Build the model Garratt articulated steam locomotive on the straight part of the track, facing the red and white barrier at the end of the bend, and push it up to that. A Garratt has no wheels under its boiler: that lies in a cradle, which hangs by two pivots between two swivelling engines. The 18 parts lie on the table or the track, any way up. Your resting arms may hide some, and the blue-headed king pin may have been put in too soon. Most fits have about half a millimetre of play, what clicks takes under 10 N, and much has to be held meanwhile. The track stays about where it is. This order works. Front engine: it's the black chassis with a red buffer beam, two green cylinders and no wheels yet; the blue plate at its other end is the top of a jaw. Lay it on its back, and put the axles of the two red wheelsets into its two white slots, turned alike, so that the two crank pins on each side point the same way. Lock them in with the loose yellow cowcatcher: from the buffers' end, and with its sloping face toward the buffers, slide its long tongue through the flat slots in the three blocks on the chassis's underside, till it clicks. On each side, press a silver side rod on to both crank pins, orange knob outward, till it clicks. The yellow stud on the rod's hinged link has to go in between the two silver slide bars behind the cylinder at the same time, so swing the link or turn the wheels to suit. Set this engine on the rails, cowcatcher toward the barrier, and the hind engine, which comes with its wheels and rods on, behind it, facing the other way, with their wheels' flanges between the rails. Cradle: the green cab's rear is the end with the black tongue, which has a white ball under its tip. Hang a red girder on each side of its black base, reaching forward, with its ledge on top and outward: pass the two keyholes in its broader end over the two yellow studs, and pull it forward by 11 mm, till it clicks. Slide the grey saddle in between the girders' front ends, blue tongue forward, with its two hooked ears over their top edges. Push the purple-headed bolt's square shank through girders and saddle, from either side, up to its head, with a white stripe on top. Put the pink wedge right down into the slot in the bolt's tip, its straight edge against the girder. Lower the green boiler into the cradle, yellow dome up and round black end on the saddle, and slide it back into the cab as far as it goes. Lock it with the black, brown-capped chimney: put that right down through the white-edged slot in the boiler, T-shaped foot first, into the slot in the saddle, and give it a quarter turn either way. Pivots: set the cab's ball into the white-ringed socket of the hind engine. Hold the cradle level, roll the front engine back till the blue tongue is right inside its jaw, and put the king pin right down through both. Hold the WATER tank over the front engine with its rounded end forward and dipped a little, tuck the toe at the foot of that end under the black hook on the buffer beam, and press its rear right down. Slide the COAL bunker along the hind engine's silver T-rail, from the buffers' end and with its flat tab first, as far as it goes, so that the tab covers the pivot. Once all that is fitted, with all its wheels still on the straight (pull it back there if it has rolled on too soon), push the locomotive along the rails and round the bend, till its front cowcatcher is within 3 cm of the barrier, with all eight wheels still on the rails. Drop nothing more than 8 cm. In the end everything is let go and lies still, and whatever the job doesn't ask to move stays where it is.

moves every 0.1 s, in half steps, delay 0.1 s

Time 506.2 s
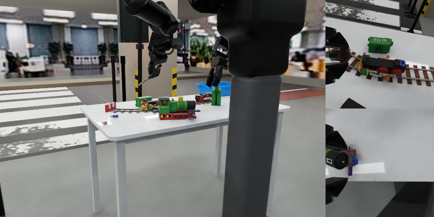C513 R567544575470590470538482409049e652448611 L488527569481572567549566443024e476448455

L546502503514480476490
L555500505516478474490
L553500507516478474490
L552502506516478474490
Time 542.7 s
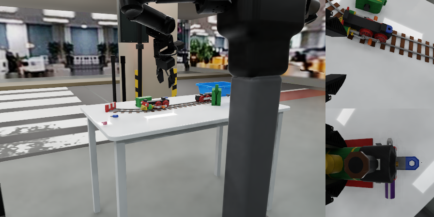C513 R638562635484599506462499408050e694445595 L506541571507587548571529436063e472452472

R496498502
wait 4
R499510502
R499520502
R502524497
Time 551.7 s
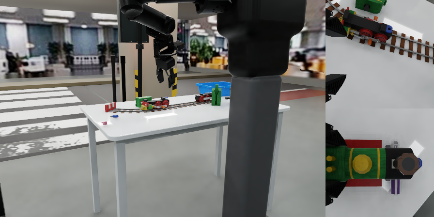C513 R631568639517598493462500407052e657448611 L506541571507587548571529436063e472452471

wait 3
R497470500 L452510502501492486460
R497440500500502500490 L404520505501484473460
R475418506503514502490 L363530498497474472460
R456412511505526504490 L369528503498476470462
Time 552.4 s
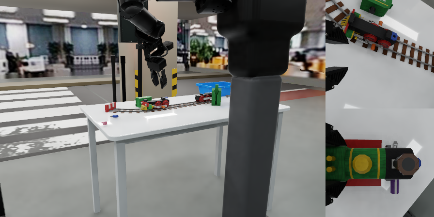C513 R631559638517598492458500409052e658444611 L492543572518585550580517442027e473451467

R441410509505534507490 L377528507500476472474
R440410514506538505490e479450501 L383532506500476472486
R439410512506538505490e474442500 L414550524497478469500
R447408519509538502490 L436566541495478468500
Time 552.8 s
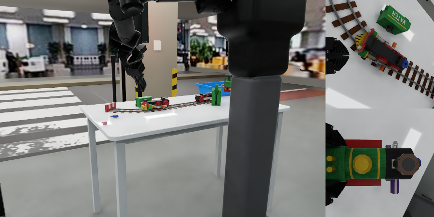C513 R617542637511599490436499423052e656436611 L471549576529580553590497456000e473455473

R451418517507540501490 L463574552493480467500
R445426515506540502490 L464578551492478468500
R449452513506536502490 L470570547494482472500
R454476512506534502490 L470562540493484477500
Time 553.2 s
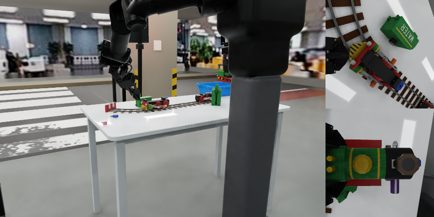C513 R607529638507599490418500442052e653429610 L467562586540574554591475466000e475465489

R452492505502536501490 L476542527494486485500
R445494502499536502490 L482526516498490493500
R439496505500540503490 L486510504
R440496508500544503490 L494504501
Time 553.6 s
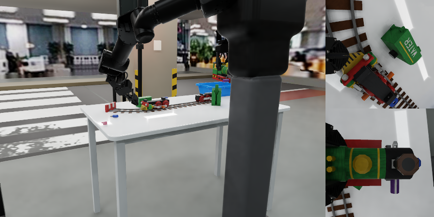C513 R596527639503599489406499467052e649427610 L464570591543571555590465474000e480474502

R442496502499540502490
R440494501499538502490
R442496499500538503490
R442496499499538504490
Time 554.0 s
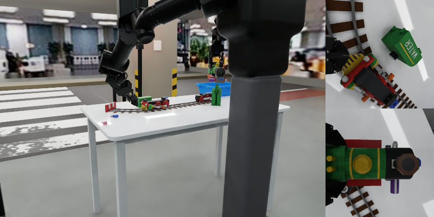C513 R584528639498599488400497498052e646426610 L464570591543571555590465474000e481474503

R436492500498540503490
R430492501498542503490
R437496496498536503490
R446496497498532503490
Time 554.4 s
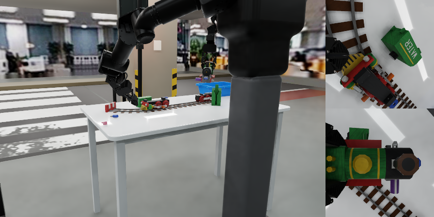C513 R572527640492599488404496528052e641426610 L464570591543571555590465474000e481474503

R443512501496534502490
R439526500495536503490
R436548500495538503490
R436558503493540502490
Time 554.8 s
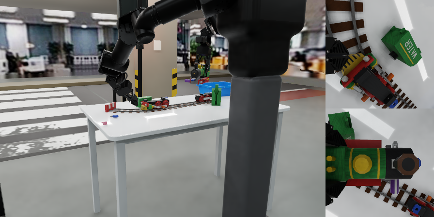C513 R561532639488598487415496552052e634430609 L464570591543571555590465474000e481474503

R436564503493540502490
R436564503493540505490
R443558503495534503490
R449550503495530503490
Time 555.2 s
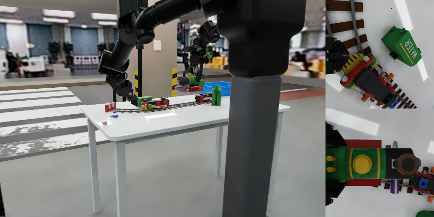C513 R548548639483598486435499576052e622443607 L464570591543571555590465474000e481474503

R459534506496524502490
R469522506498518503490
R481508505499510502490
R489502504
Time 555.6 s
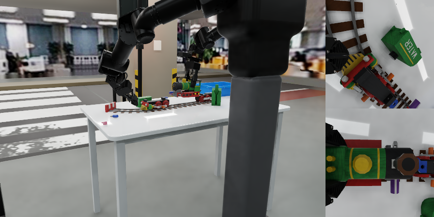C513 R542554639480597486445501583052e616450604 L464570591543571555590465474000e481474503

R492496504e504508501
R495494503e507506503
R493492499
R494494501
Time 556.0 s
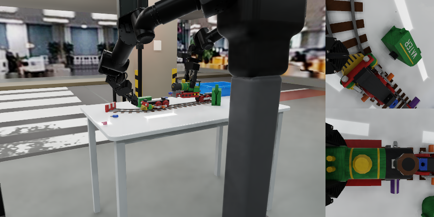C513 R542554639480597486445501584052e616452604 L464570591543571555590465474000e481474503

R496494502
R498494503
R498494503
R499496502
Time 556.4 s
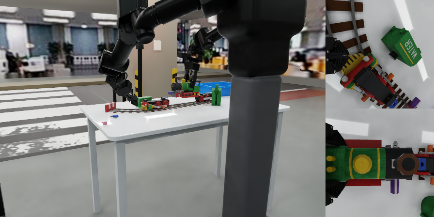C513 R541554639480597486445501584052e616452604 L464570591543571555590465474000e481474503

hold
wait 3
L509506505
L517510508
L521512509
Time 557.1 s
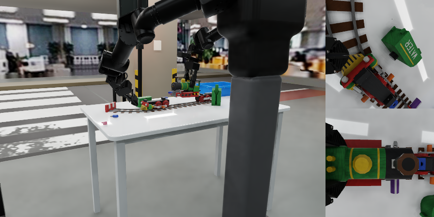C513 R541554639480597486445500584052e616452604 L464570592543571556590465475000e481474503

L519510508
L515508507
L509504505
L511502506
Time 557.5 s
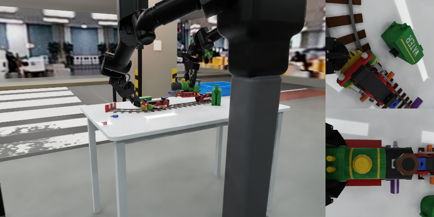C513 R541554639480597486445501584052e616452604 L467572593543571556590465474000e482475503

L512504507
L512502504
L509502502
L507500503
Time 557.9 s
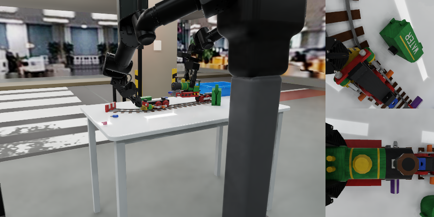C513 R541554639480597486445500584052e616452604 L469573594543571556590465474000e482475503

hold
hold
hold
hold
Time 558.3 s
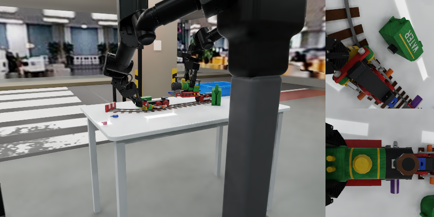C513 R541554639480597486445500584052e616452604 L470573594543571555590465474000e482475503

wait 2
R499508502500502503490
R498518503499502504490
R501524498498500503490
R504522498498500503490
R500516497
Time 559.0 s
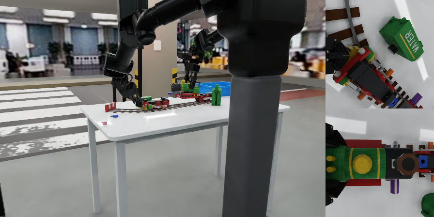C513 R541556640477596486446499584052e616454604 L470573594543571555590465474000e482475503

R501514498
R500512500
R498512496
R499512494e502520497
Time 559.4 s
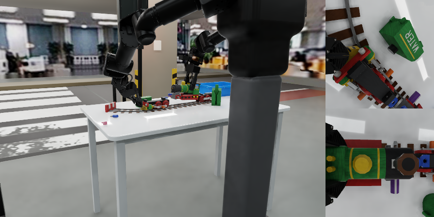C513 R541558641476596486446499584052e616456604 L470573594543571555590465474000e482475503

R501514496e504522495
R498512493
R499512494
R497508495
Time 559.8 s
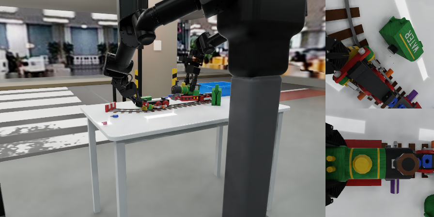C513 R541560641476596486446499584052e617459603 L470573594543571555590465474000e482475503

R493506492
R493504492
R493502492
R495502493
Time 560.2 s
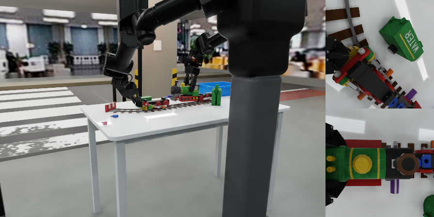C513 R540561640476596486446499584052e616460602 L470573594543571555590465474000e482475503

R497502495
R498502496
R500504497
R498504496
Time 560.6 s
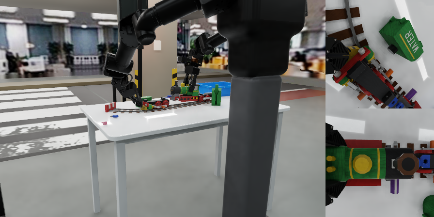C513 R540561640477596486446499584052e615460602 L470573594543571555590465474000e482475503

R499502494
hold
hold
hold
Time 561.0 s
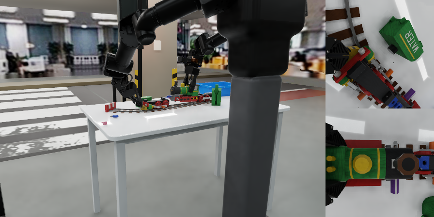C513 R540561639477596486446499584052e615460602 L470573594543571555590465474000e482475503

hold
R502500501
hold
R502502501 L502500501
R500502500501500498490
R500504500502500497490
R500504500 L502502501498498499500
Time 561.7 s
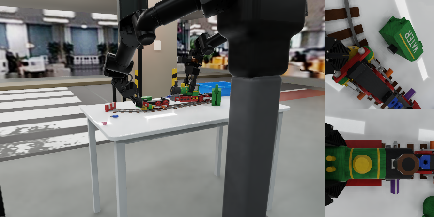C513 R540562639477596486446499584052e615460602 L470573594543571555590465474000e482475503

R498504499504500495490
R499506502504500495490
R498506499504498495490e493514492
R500506500e495516493
